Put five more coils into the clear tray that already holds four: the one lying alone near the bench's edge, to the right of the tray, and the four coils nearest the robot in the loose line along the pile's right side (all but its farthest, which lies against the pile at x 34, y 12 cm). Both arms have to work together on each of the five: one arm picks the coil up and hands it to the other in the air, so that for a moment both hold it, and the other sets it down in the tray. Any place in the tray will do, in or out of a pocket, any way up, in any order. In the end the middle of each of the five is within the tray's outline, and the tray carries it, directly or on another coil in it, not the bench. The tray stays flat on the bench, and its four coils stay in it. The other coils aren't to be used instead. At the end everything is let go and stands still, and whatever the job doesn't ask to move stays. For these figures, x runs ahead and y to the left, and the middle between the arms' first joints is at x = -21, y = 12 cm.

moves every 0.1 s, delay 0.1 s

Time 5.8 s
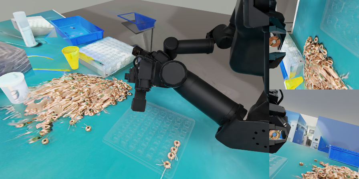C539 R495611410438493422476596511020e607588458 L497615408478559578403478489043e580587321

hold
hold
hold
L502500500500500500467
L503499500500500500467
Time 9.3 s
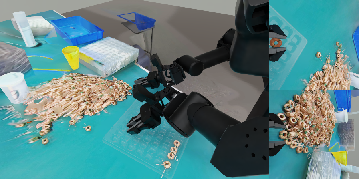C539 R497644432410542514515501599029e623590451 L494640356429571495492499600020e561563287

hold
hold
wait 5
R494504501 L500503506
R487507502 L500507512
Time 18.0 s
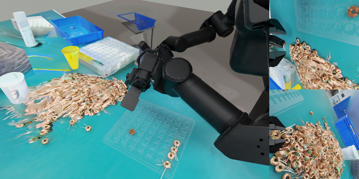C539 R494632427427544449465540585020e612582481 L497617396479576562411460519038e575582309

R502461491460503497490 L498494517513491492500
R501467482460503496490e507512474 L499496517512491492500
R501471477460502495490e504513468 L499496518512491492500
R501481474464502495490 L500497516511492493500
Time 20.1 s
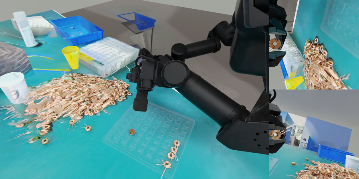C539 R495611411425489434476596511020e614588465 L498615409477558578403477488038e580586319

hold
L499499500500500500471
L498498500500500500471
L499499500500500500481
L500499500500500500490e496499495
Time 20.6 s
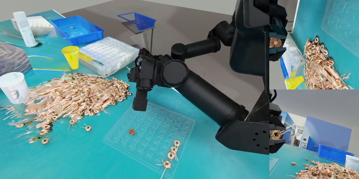C539 R495611411425489434476596511020e614588465 L497614409477558578403477488020e580586319

L500500500500500500490e496499495
L500500500500500500490
hold
hold
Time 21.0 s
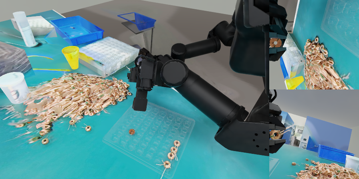C539 R495611411426489434476596511020e614588465 L497614409477558578403477488020e579586318

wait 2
R500500500500500500514
R500500500500500500513
R500501500500500499509
hold
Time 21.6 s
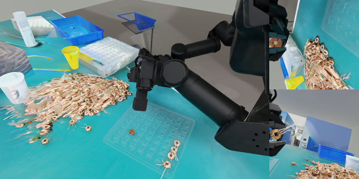C539 R495611411425489434476596511030e615588465 L497614409477558578403477488020e579586318

hold
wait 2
R500499507505502500500 L500501492495504503490
R499499514510503501500 L500502484490507507490
R500503526520505501500 L498506472480514515490
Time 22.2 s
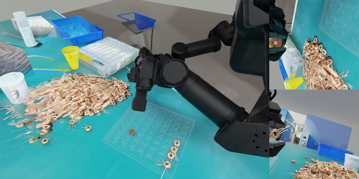C539 R495612413424493435477596516031e616587467 L497615407477561576404473493020e577584314

R501508533528507501500 L500511464472519519490
R502515535533509502500 L500516458464523524490
R503522533537510501500 L501518457460527527490
R505529527538509501500 L503522459459528527490
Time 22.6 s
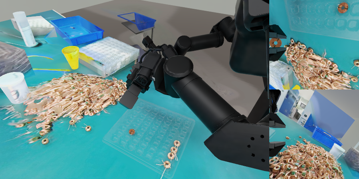C539 R495618427417519447480578559031e622585473 L496620390473583549420452536020e565575299

R504532523538509501500 L504525460459528526490e483480483
R503537516538509500500 L506530463459527525490e493490491
R501538512538509501500 L505534464459526526490
R498535505531507501500 L507534474465523522490
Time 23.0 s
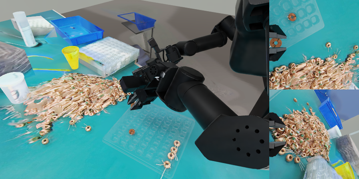C539 R496632438411540479491531595031e624585474 L496629374448585511464467587020e558567292

R496531500524505500500 L507532481471519517490
R495520499514503500500 L505523490481512511490
R495511497506501500500e492503489 L503516496489506506490e509510508
R496504500 L501507500495502503490e508507505
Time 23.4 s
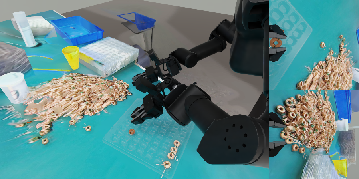C539 R495643439410543497497501600031e620587469 L498639368431572496492497600020e558569293

L501504499
hold
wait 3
R493503499 L499504499
R487506499 L499509499
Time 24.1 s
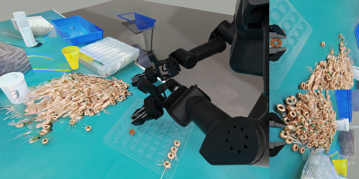C539 R494644439410543498498500600031e618587467 L498641367430571495492500600020e559570294

R483505500 L499510499
R483506500500500501500 L500508500
R486504500 L500505500
R491503500 L500504501
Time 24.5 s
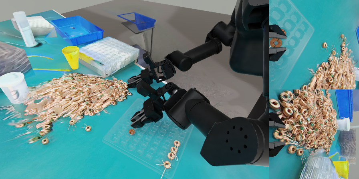C539 R488647439410543498498500600031e613588464 L498644367430571495492500600020e560571295

R495501500e492498504 L500502501
R498500499e495498505
hold
hold
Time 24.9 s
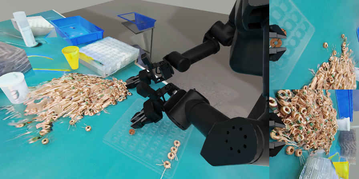C539 R486648439410542498498500600031e610587465 L498645367430571495492500600020e560572296

hold
hold
R500500501500501500478 L500500500500500500514
R499500500500501500478 L500500500499500500513
R499500499499500500486 L500500500499500500510
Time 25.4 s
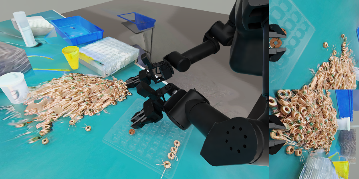C539 R486648439409542499498499600022e610587465 L498645367430571495492500600026e560572296

R500499499499500500490
R500499501500500500490
R500500501500500500490
hold
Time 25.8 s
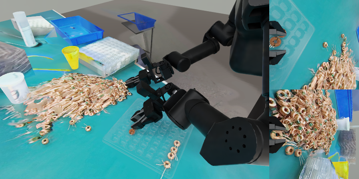C539 R486647439409542498498500600020e610587465 L498645367430571494492500600032e560572296

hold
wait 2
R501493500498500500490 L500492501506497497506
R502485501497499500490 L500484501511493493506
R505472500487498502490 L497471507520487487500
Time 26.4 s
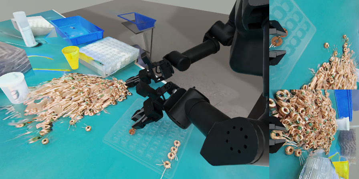C539 R486646439410543497498502600020e611587466 L498643368433574496489495599035e560571295

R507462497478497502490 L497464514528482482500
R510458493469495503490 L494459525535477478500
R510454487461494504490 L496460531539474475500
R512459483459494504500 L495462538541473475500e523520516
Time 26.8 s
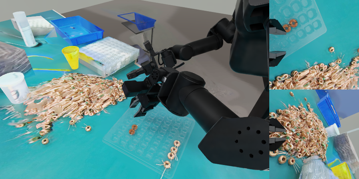C539 R489630435409534475490540591011e618586470 L498630375457589516455463581037e560569293

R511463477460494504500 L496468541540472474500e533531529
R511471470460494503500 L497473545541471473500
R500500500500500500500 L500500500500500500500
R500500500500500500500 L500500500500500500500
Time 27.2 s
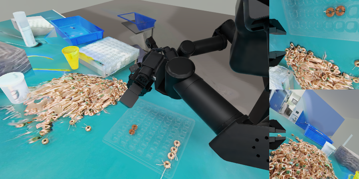C539 R493617426411514456482578560008e623587468 L498620390475584549420454539037e570578302

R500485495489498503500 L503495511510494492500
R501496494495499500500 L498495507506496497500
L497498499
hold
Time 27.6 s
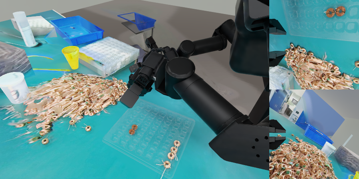C539 R493615426412510454481581556008e623587469 L499620392477582552418455535037e570578302

hold
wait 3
R500510505509498500520 L499498496507495496500
R499519511518496499520 L498497493514490491500
R496535519535492497513 L499497487523483483500
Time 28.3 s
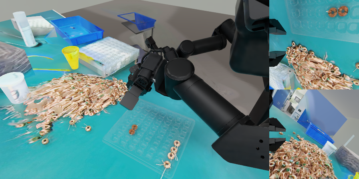C539 R493618427413515454480576562019e622586471 L498619392478579557415456528037e573578302

R495546522549488496500 L498496483531477478500
R495546519550487497500 L496499483523481484500
R495543513546487497500 L497502487513488490500e526506518
R497532504531491497500 L500501495506495496500e514505513
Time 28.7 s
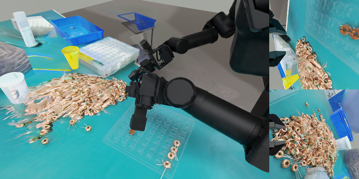C539 R492637435421548462470522593027e614582480 L498617387478560577404474492037e586580306

R498518500518495499500e488501496 L501502497
R500508498508497500500e497502494 L501501499
R501503497
R500501500
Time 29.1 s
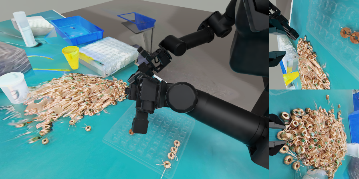C539 R491644436424557470463501593027e608582480 L497617386477558578404476489037e589580309

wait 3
R492505497
R484510495
R484508495
R489506497
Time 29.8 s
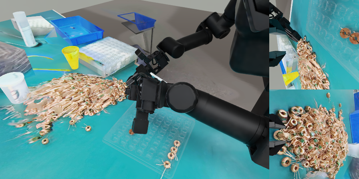C539 R488647435424558470463501593027e605582478 L498617386477558578403477488037e589581309

R495503499
R498500499
hold
hold
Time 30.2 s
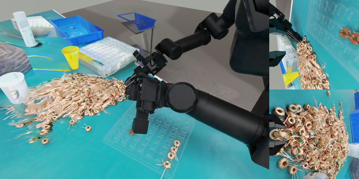C539 R486648434424558470463501593027e603582476 L498617386477558578403477488037e589581309

R498499499501500500482
R498499498501500500482
R499500499500500500488
R500500500500501500490
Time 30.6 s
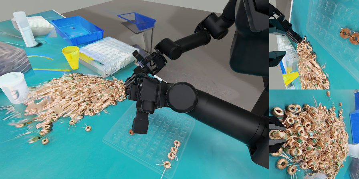C539 R485648434424558470463500593020e603582476 L498617386477558578403477488037e589581309

R499500500500501500490
R500500499500500500490
hold
hold
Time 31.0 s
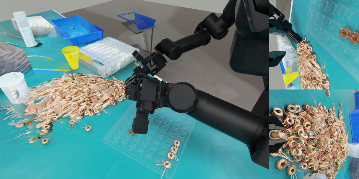C539 R485648433424558470464500593020e603583476 L498617386477558578403477489037e589581309

hold
R501496501 L500500502
R502491502499500500490 L500500505
R504482502492501500490 L500498510
R506476502486501499490 L499497514
R507469501479501498490 L499496517
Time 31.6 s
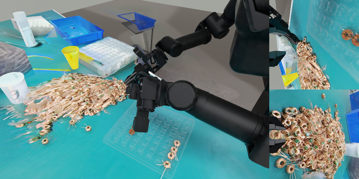C539 R486643434424556466464508593020e605582478 L498617389477558578403477489037e588581311

R507464499473501497490 L499496519500500500500
R508462495468502497490 L499496520
R509462491464502497490 L499495520
R509466485463502496490 L499495520e487503502
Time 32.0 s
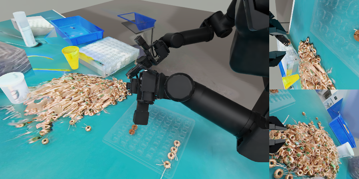C539 R490627431426540446466548581020e611582480 L498617396477559577403478489037e586583313

R508468481464502496490 L499495520e485503501
R508473473463502496490e509512471 L499496519
R508479470463502496490e508513466 L498496519
R506488470468502496490 L498496517500501500500
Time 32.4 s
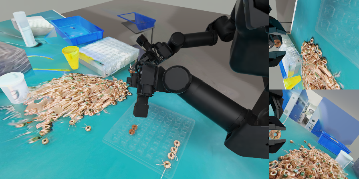C539 R493613421427510433472585544020e615585473 L498616403477559578403478489037e582585315

R504496473474502497490 L498497514
R503500480483501498490 L498498509
R501503488490501498490 L499499506e491499496
R500501496495501499490e497499503 L499500502e492498494
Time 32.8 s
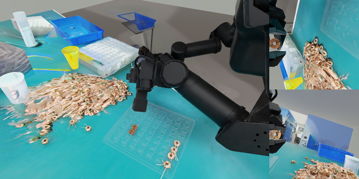C539 R495611412426491434476596514020e615588463 L498615408478559578403478489037e579586318

Re498499506
L498498501
L498498501
L499498500
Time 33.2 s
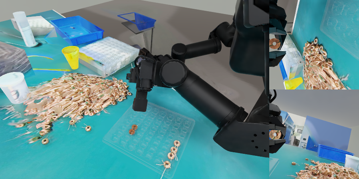C539 R495611411425489435476597511020e615588463 L498615408478559578403478489037e578586316

hold
hold
hold
hold
L499500500500500500472
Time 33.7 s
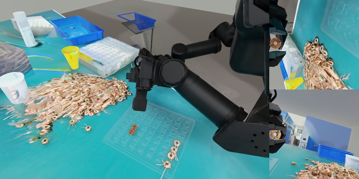C539 R495611411425490435476597511020e615588463 L498615409478559578403478489037e577586316

L499500500500500500472
L499500500500499500481
L500500500500500500490
L500500500500500500490
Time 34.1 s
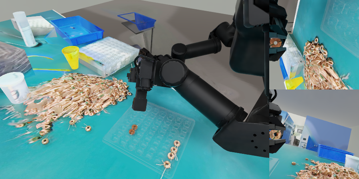C539 R495611411425490435477597512020e615588463 L498614408478559578403478489020e577586316

L500500500500500500490
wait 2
R500500500500500500514
R500500500500500500513
R500500500500500500509
hold
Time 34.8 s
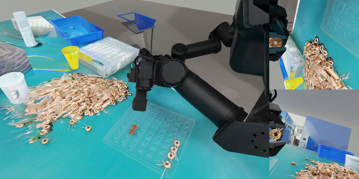C539 R495611411425490435477597512030e615588464 L498614409478559578403478489020e577585316

hold
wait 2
R499499508505499501500 L500501493495503503490
R498499515510499502500 L500503485490507507490
R497503528520499504500 L500506475480514514490
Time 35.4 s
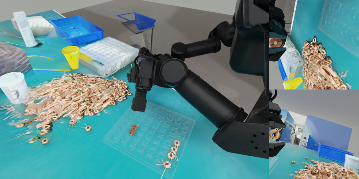C539 R495611413425492434476596516031e615587466 L497615406478562575404474493020e575584313

R497508535528499506500 L502510468472519519490
R495515541534498507500 L503513465465524524490
R495521540537498507500 L505518464461527527490
R494526538539498508500 L507521466460529527490e472477479
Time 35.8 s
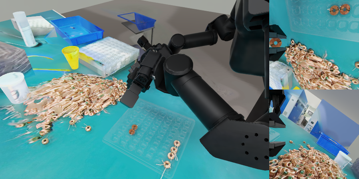C539 R493617428426515434467578554031e614584477 L497620392473583548419453536020e563576300

R495531533539497508500 L510525468459529526490e483486489
R494536527538497507500 L510531471459527526490
R493541524538498507500 L511534474459527526490
R494538514532498506500 L511533481466524521490
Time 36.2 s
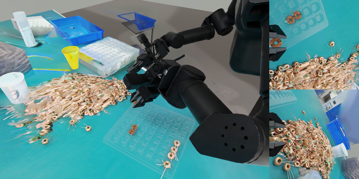C539 R490629441425538446459538583031e612580484 L498628380452587514458464583020e556570295

R495534507525498504500 L509531487472519517490
R496523501514499502500 L505521493481512512490e510511509
R497514498506499501500 L505515499489507506490e511510508
R498507499 L502507499495503502490
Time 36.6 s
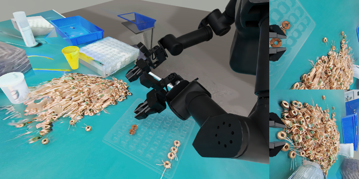C539 R488643445422550461456501590031e608580483 L501639374430572495491498600020e557573298

R500502499 L501503499
R500500500
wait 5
R492507497 L500506500
R483512493 L500512500
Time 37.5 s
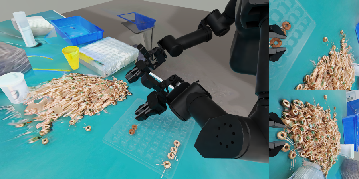C539 R487644445422550462455499590031e606580482 L502641374430571494493500600020e558574298

R484509490 L500512501
R489505494 L500508501
R495503498 L500503501e508504502
R498500499 Le507503502
